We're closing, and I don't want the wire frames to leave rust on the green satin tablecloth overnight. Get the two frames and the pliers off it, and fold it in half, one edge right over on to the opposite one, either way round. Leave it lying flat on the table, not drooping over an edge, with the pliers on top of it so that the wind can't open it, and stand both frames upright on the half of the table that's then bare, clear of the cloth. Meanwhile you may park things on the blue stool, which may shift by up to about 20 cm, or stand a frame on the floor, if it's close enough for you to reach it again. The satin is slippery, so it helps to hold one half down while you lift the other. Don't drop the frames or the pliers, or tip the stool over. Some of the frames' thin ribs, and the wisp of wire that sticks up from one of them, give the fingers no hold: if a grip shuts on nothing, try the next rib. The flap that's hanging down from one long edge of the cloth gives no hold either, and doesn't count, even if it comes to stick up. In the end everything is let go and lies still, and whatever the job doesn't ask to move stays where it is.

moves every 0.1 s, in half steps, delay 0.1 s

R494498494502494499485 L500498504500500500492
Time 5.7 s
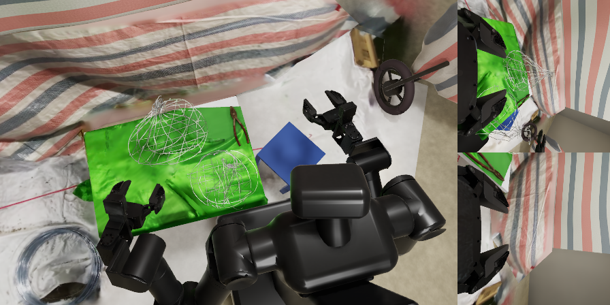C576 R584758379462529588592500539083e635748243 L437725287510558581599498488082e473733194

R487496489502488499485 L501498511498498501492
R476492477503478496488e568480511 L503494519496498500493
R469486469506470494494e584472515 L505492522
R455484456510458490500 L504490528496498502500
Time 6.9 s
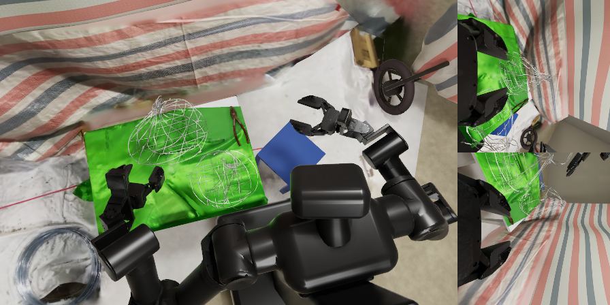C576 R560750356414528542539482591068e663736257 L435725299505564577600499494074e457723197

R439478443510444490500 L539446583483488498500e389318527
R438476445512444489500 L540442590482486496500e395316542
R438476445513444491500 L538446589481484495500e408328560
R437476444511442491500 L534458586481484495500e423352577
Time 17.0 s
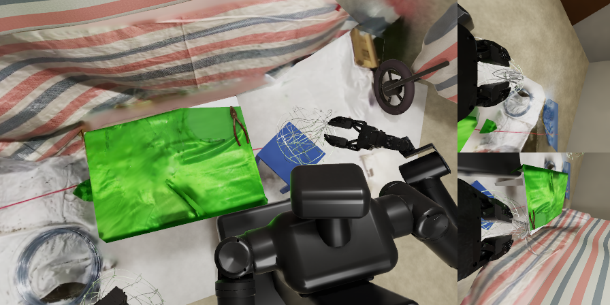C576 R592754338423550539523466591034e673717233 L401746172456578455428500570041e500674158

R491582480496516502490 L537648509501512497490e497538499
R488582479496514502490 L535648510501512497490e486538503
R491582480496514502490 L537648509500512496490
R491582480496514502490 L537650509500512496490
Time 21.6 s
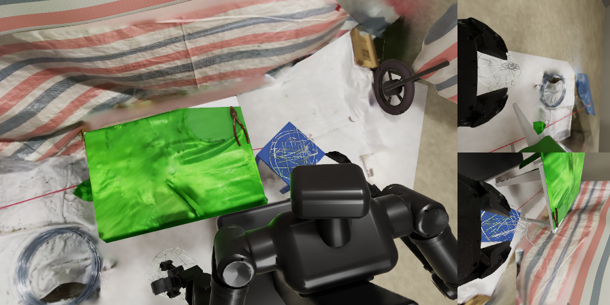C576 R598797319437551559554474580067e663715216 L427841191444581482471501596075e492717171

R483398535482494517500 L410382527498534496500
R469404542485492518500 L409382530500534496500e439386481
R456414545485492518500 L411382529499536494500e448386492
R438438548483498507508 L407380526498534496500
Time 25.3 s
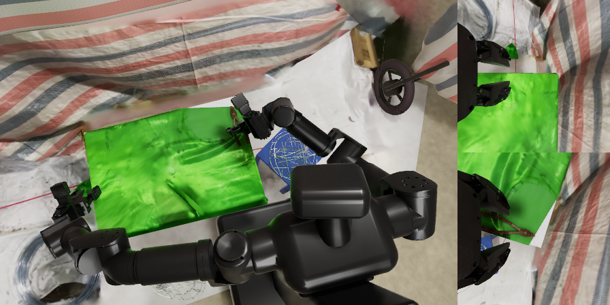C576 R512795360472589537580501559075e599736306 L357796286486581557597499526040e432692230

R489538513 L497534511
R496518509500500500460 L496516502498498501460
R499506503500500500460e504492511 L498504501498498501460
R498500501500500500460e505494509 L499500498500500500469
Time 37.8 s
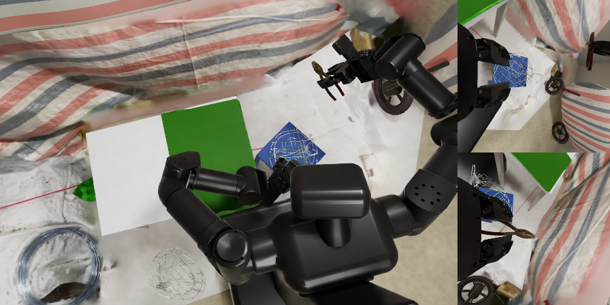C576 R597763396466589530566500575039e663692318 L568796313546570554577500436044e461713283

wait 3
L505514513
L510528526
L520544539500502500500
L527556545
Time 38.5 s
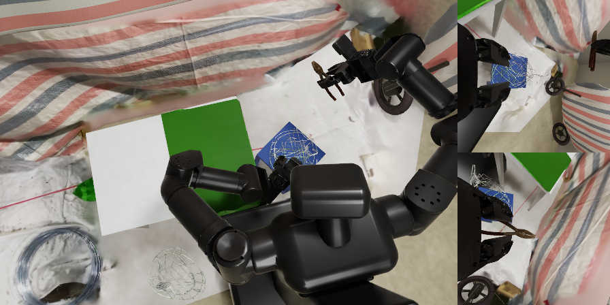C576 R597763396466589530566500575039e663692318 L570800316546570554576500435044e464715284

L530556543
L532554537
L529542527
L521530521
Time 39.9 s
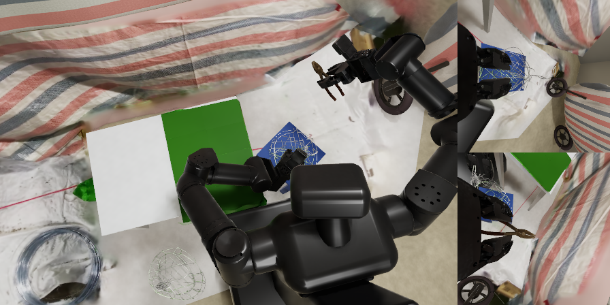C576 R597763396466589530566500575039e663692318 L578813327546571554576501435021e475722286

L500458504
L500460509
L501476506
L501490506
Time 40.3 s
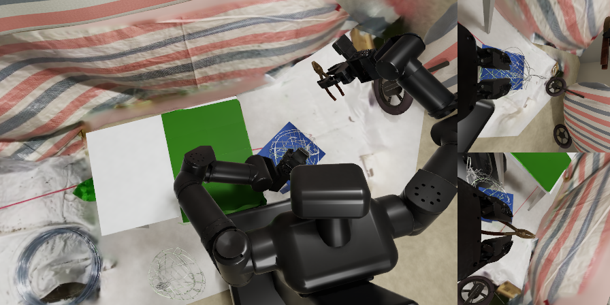C576 R597763396466589530566500575039e663692318 L578807326546571553576500434021e473719287

L498496505
L498496505
L498496505
L498496505
hold
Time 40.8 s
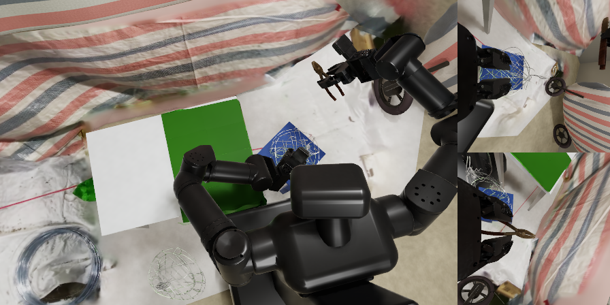C576 R597763396466589530566500575039e663692318 L578806327546571554576501435021e473719288

hold
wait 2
L501482502
L503464501
L507432505501500497490
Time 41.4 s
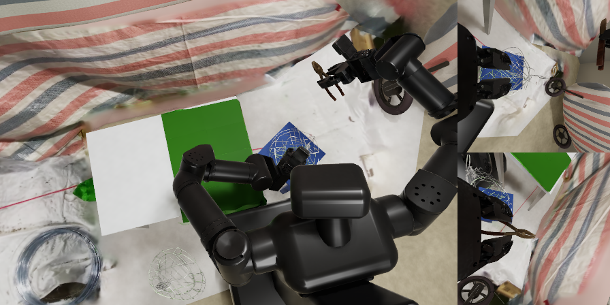C576 R597763396466589530566500575039e663692318 L578804327546571554576501435021e472717288

L507410508
L509382511503500496490
L509364513505500497490
L511354512505500497490
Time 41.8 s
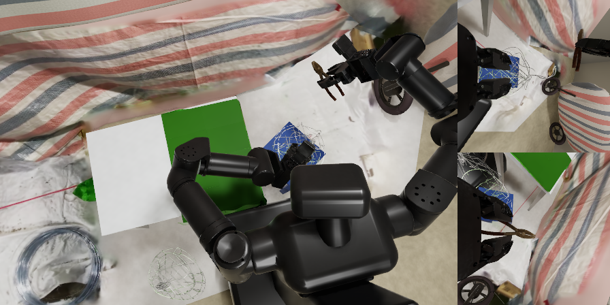C576 R597763396466589530566500575039e663692318 L579785327546571554576500435021e469709291

L511354512e486442517
L502354512504500495490e481440511
Re504488500 L496354514506500494490
Re504488500 L464376513505492497490
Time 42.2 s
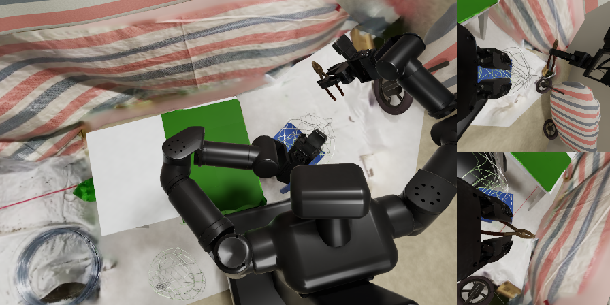C576 R596763396466589530566500575039e663692318 L580756329547569555576499435021e465697294

R507502501 L438396512505484497490
R504504500 L400434509504472498490
L379456505502464499490
L364482502500462500490
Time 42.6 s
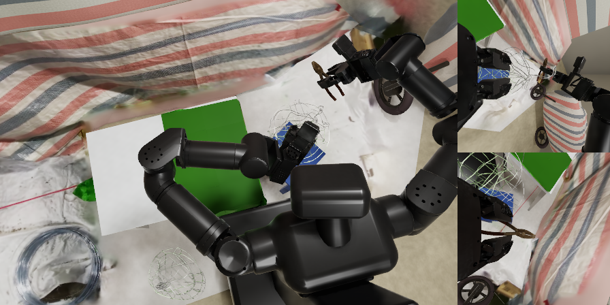C576 R597763396466589530566500575039e663691318 L564738331539567563585500448021e454687287

L363492500502464499490
L357500501500464500490
L358504499500464500490
R487502489500498500490 L359504500500462500490
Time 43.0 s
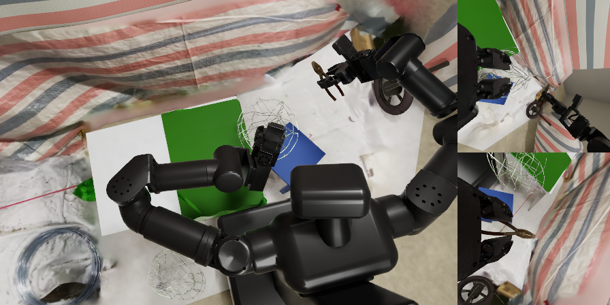C576 R597763396466589530566500575039e663691318 L535736331521566572596500472021e439686266

R472504479500496500490 L359504498499464498490
R446506459498492501490 L358504499499464498490
R426508445498492501490 L354502501500462500490
R403510428501488502490 L357502501501464502490
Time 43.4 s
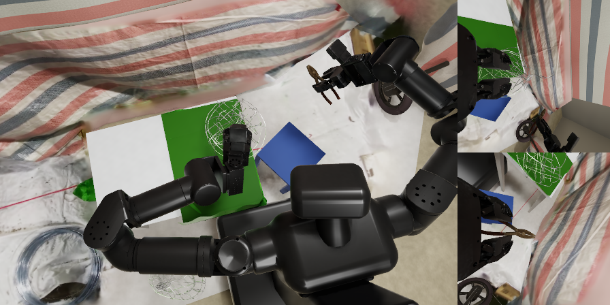C576 R590764391466589529564500576039e662692319 L506736331502566575600499498021e431683241

R392514416501486502490 L355502502503464501490
R383514409498486501490 L351504503500460500490
R384514411498486501490 L351506503499456498490
R385514412501486502490 L353506503499452498490
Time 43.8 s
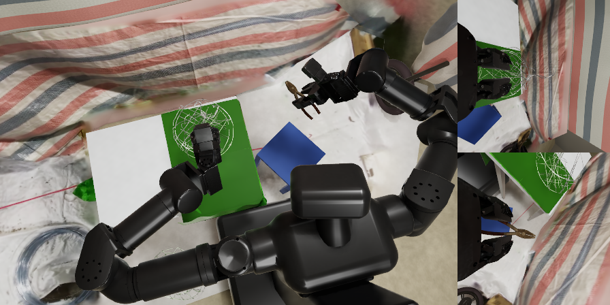C576 R568767374463589526558500581039e655699322 L477737331482566573597499524021e431680223

R384516411500486500490 L352508502497450499490
R383520405497486499490 L355512502496450497490
R384520406498486501490 L355510502496450497490
R389528411498484501490 L356510504496450497490
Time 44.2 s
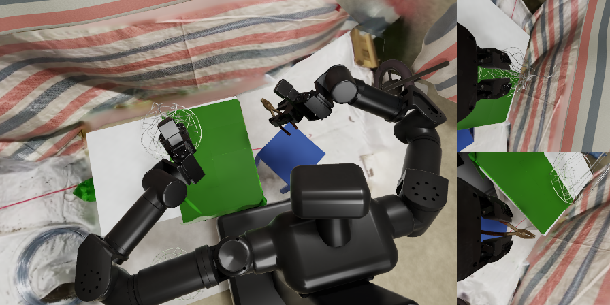C576 R547769359461589524552500586039e643705326 L451738332462567563585499553021e432680218

R388536409498484501490 L359510505498450496490
R391548414500492500490 L364510506499452498490
R393556418 L370510505497454499490
R399570421 L400512505497462499490
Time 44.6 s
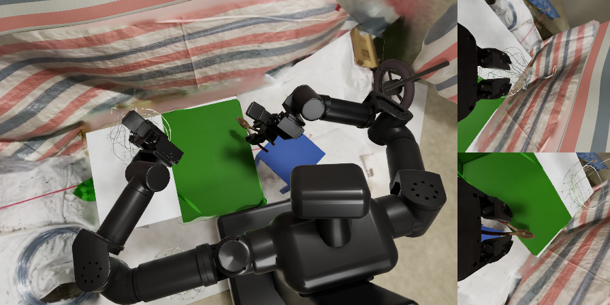C576 R521776341459588521545499589039e624714326 L418741332442570541557499582021e431680224

R405580427 L422512504499468498490
R422576438 L454526503499482498490
R433566445 L470538500
R458556466 L490546499
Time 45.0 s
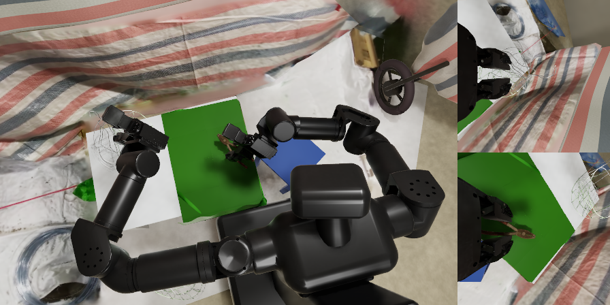C576 R504789329458589521544500590039e608721322 L405743333436570530541499591021e430681230

R478552478 L496542497
R494548489 L500528500
R497542490 L497512499
R500524491 L498506496
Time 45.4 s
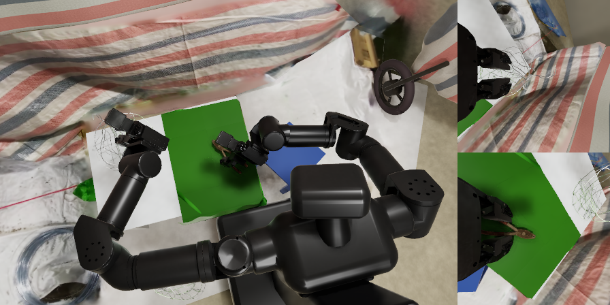C576 R498800325459589521544500590039e602725318 L403750333436571530541499591021e430682231

R501510493 L498506496
R499502494 L499506498
R499502494 L499506498
R499502494 L498506496
R499502494 L499504498
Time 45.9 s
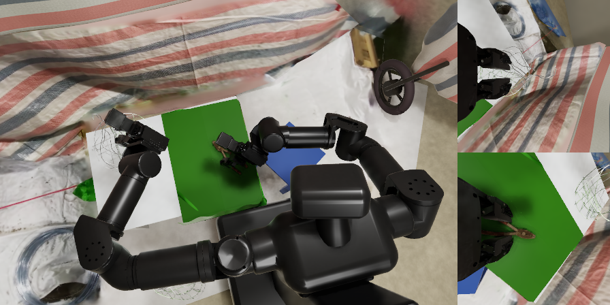C576 R498802325459589521544500590039e601726317 L403750333436571529541499591021e430683231

R499502494
R500502496
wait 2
R499502498499498498527 L502502499500500500524
R499502498499498498527 L502502499500500500524
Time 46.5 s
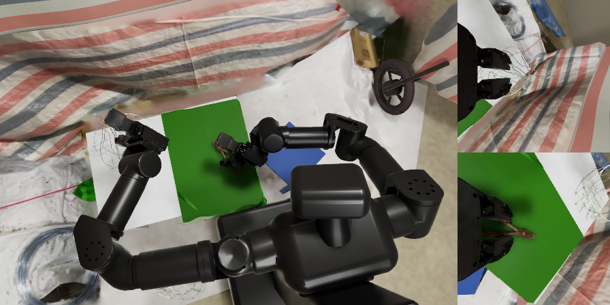C576 R498802324459589520544500590040e601726317 L403750333435571529541499591022e430683231

R501500502500500500524 L502502499500500500521
R502498504500500500511 L501496502500500500510
L501496502
L499496503
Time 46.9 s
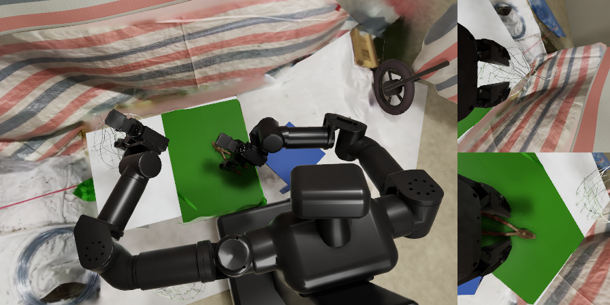C576 R498802324459589520544500590064e601725317 L403751332436571529541500591043e430683231

L499496503
hold
R507482496 L513484495
R517464493 L527470487
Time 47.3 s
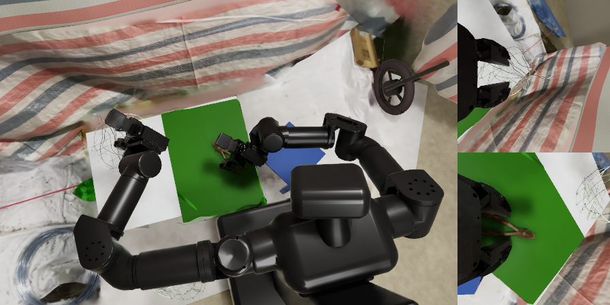C576 R499802324459589519543500590064e602725318 L404750332435571529541500591044e430682231

R530436492 L545452478
R539418492 L552442469
R554404502507502512500 L543458453
R571396513512506521500 L529480436501496497500
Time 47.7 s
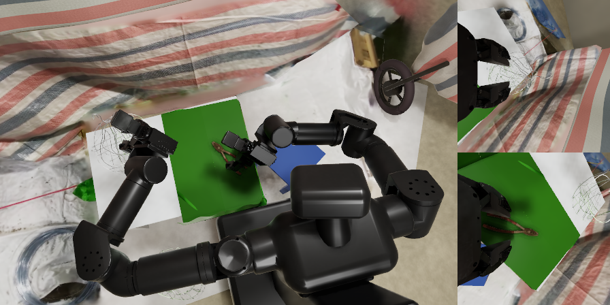C576 R506789322459589520544500590064e610724320 L412741327436571529541500591044e431681226

R584398515510506522500 L505514406498490496500
R582396512510504522500 L494540389497490495500
R580400517512506521500 L483556370497488495500
R578406517511506519500 L483558366497486495500
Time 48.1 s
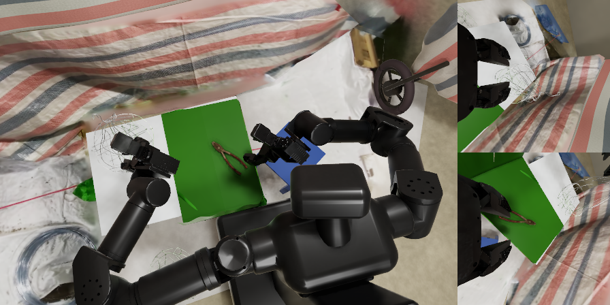C576 R523769326448580529548500588064e634721320 L413744308436572525535499594044e434679211

R563422511509504516500 L485562362494486494500
R551436510508502514500 L488560363494488494500
R534458504506502511500e551486476 L492558361494486494500
R523472505506502506500e530494484 L493556360494484494500
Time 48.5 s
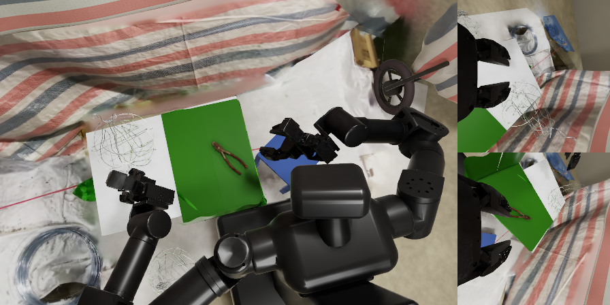C576 R536754329440573535551500586064e651715316 L410755282437575519527499596044e444674191

R511488499 L500554359496484493500
R504496503 L504552358495482496500e574484427
L512548356497478499500e573492434
L518546362500476500500
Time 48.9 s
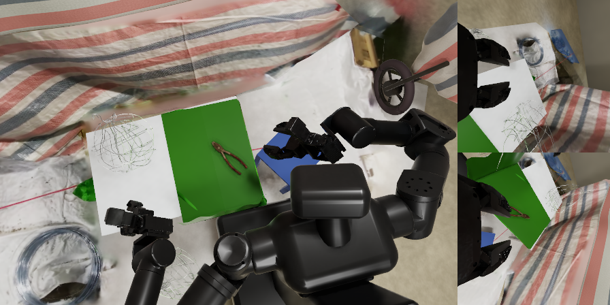C576 R538752329439571536551500586064e655714314 L409765254437577510515500599044e457669177

L525544358497476499500
L528544357497476499500
L532554359498474501500e582516455
L537562365498472501500e581536457
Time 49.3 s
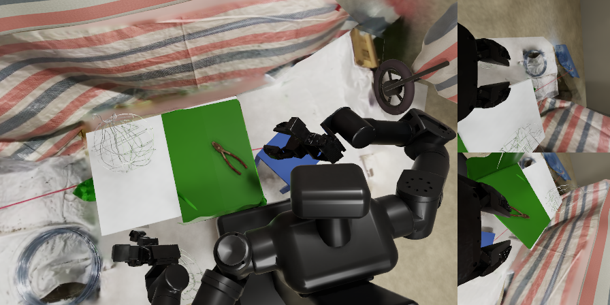C576 R538752330439571536551500586064e655714314 L412772231435576501501499600044e469667168

L543582387500474500530
L545596400500476500530
L549612418501478497524
L548620430502480495511
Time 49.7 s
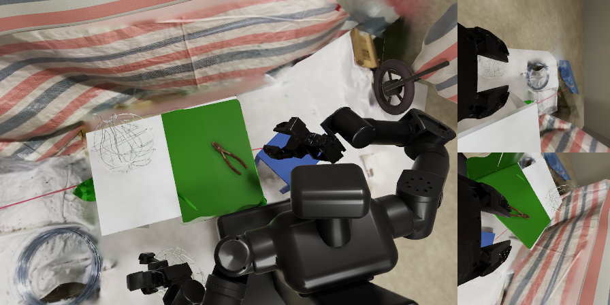C576 R538752330439571536551500586064e655714314 L420790204435575488482500598068e483679162

L546628452502482495500e558608502
L546630463500482496500e561616512
L546634477503484496500
L544636480503486496500
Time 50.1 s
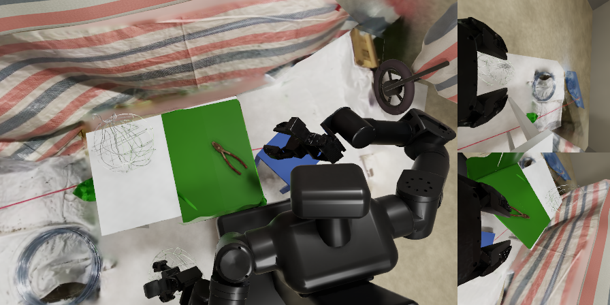C576 R538752330439571536551500586064e655714314 L429816193439577480469501595075e494700163

L544630480501484497500
L542622481501484497500
L534600488503488496500
L529580491501492497500
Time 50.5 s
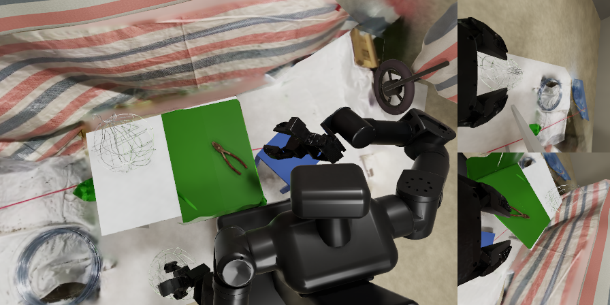C576 R538752330439571536551500586064e655714314 L437841189443578475460500592075e500719171

L518552495502494499500
L515532498e486520517
L506514499e481506506
L503506501
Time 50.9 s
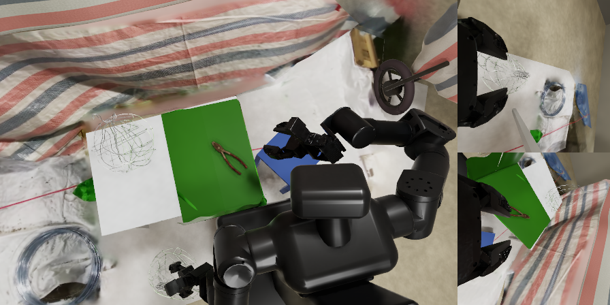C576 R538752330439571536551500586064e655714314 L440850187444579473456500590075e501726176

hold
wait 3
L490516494
L477532488500498500500
L463548482498496501500
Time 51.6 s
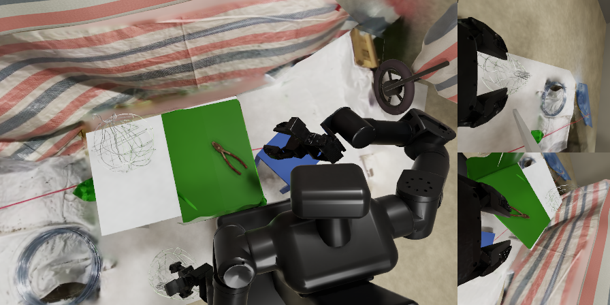C576 R538752330439571536551500586064e655714314 L439853186445579473456500590075e500728178

L453558480498496501500
L453560480500496500500
L453558480500494500500
L462546485
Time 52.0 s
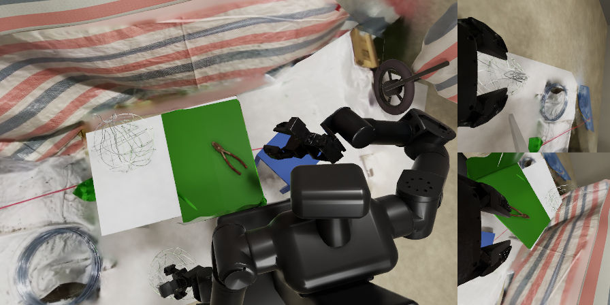C576 R538752330439571536551500586064e655714314 L431865181446579472454500589075e496736187

L471534493
L486518496500498500460
L496504500500498500460
L499500503500500500460
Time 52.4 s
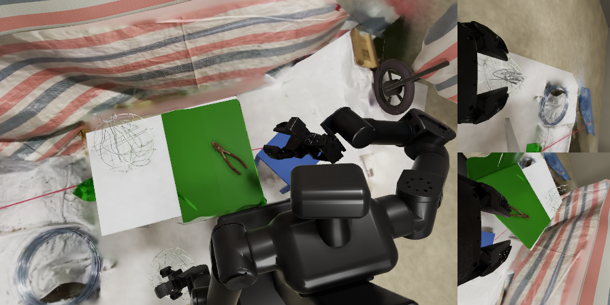C576 R538752330439571536551500586064e655714314 L426870180446579470453501588063e493741196

L500500500500500500460
L502502499500500500460
L502502499500500500460
L501500502500500500460
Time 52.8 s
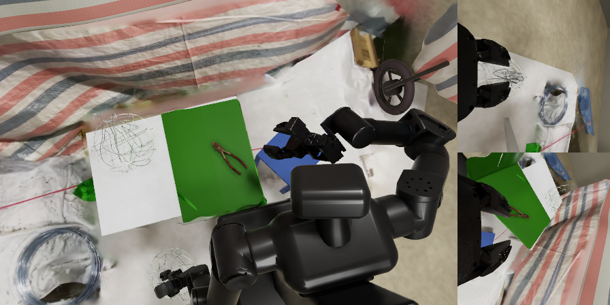C576 R538752330439571536551500586064e655714314 L426870179445578470453500588043e493741196

hold
hold
L503484501
L503468501
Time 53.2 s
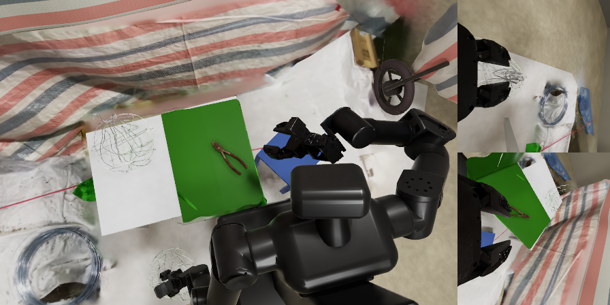C576 R538752330439571536551500586064e655714314 L426870180446579471453500588042e493741195

L497460495e492464452
L491460491e486466458
L494476497
L500492496
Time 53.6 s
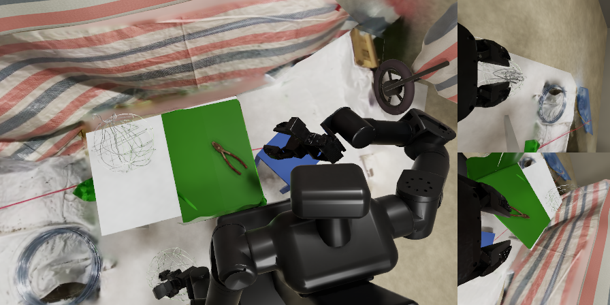C576 R538752330439571536551500586064e655714314 L426864180446579471453500588042e492736188

L499496494
L497496495
L496496497
L496498497
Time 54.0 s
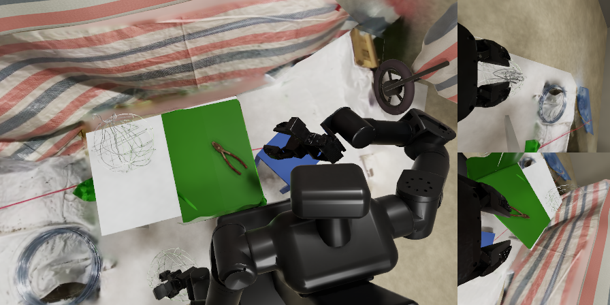C576 R538752330439571536551500586064e655714314 L426863180446579471453500588042e492735187

L496498497
hold
hold
hold
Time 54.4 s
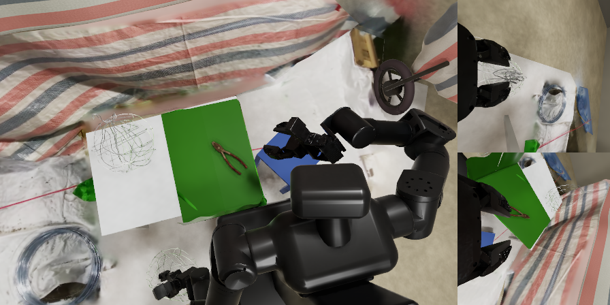C576 R538752330439571536551500586064e655714314 L426863180446579471453500588042e492735187

hold
L498486496
L496472497
L489446497
L483426498
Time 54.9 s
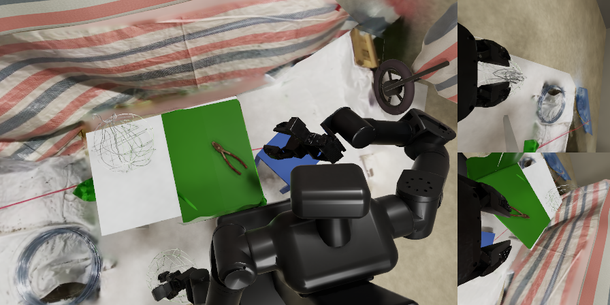C576 R538752330439571536551500586064e655714314 L426859179446579470452501588042e491731183

L477394492500504500490
L476372490
L473358488
L473356488e505382443
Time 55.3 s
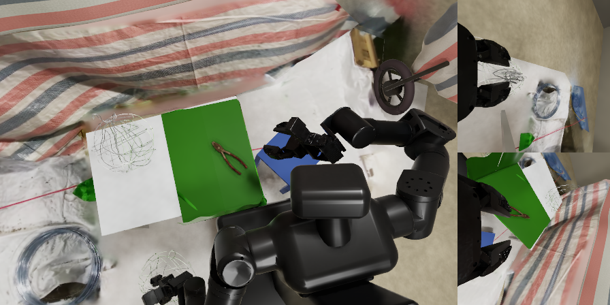C576 R538752330439571536551500586064e655714314 L422837179446579471453501588042e488714170

L473356488500504500490e514382451
L472352486
L472352486
L473352488499502503490
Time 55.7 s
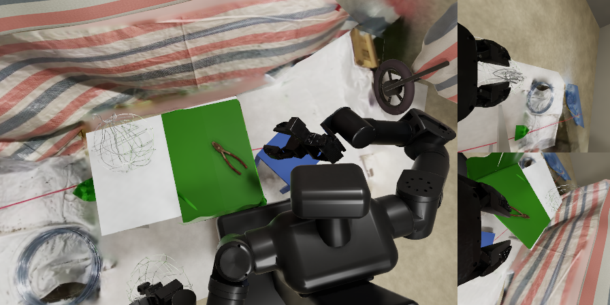C576 R538752330439571536551500586064e655714314 L417809177446579472455501589042e489689161

L473354488
L472352486498504501490
L471350489e539374513
L470348487e543378524
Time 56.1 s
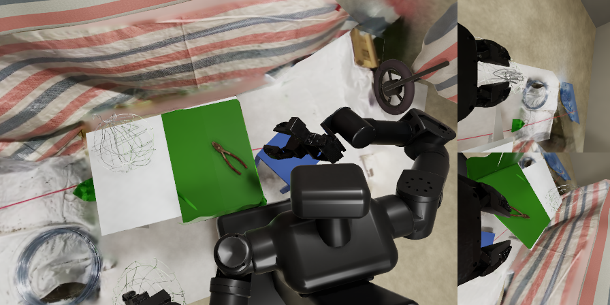C576 R538752330439571536551500586064e655714314 L413784176446580473456500590042e491667160

L469350490499502503490
L469348490
L468348495497504504490
L466348500497504504490e533394564
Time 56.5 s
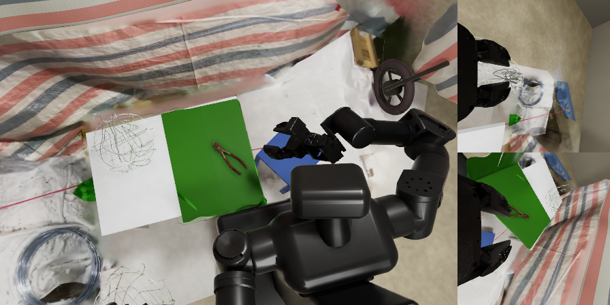C576 R538752330439571536551500586064e655714314 L407751174446580474457500590042e501642167

L462358523497506504490e521406566
L460366536495508503490
L465400556496532502490
L467430564499552503490
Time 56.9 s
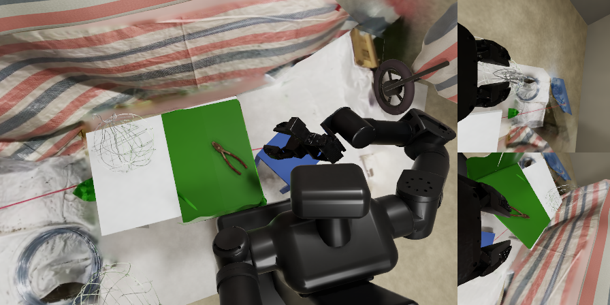C576 R538752330439571536551500586064e655714314 L400726180443580479464500593042e505625178

L475460571498556501490
L473472579497556504490
L475492596498558501490
L477506607500558500490
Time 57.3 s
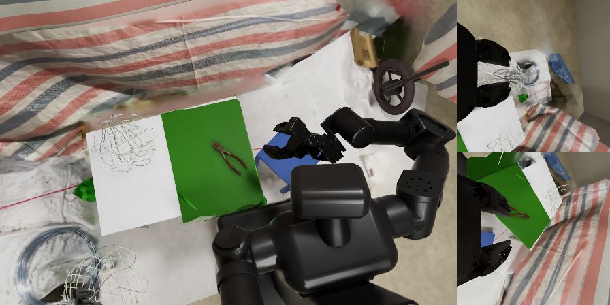C576 R538752330439571536551500586064e655714314 L395718197439579503505500600042e505623181

L483510610500558500490
L486508606501558502490
L488506603501558502490e452532479
L492506601500558500490e447536479
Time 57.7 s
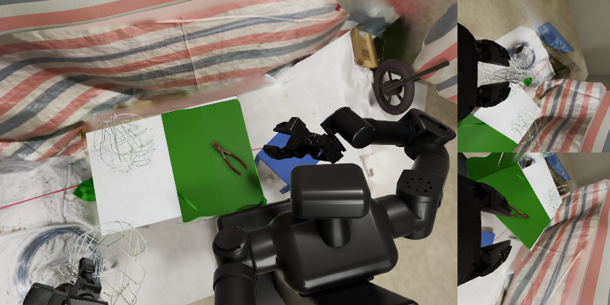C576 R538752330439571536551500586064e655714314 L392720217445579525542500591042e497625180

L494502601501558502490
L498502599501558502490
L504502594501558502490
L506500590501558502490
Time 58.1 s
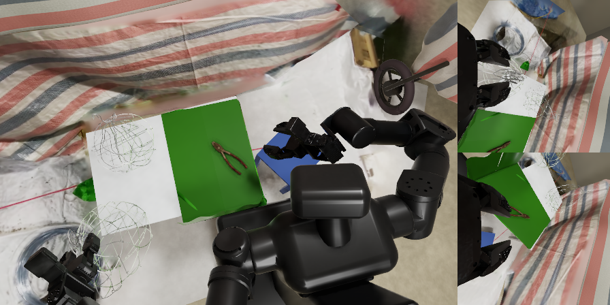C576 R538752330439571536551500586064e655714314 L393722240463579549579499561042e484631178

L510500588501558502490e439530506
L512500587499558503490e437534510
L513496586501556502490
L512496585501554502490
